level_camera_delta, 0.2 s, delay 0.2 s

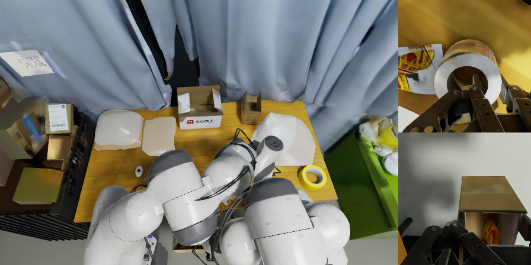R 35 1151 122, -9 99 10, -1 10 -100, 67. L 257 1086 397, -2 100 0, 81 1 59, 26. Camera 1127, 0 86 51, 100 0 0

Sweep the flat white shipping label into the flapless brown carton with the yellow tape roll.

R500500500500500500499 L487501496500502499501
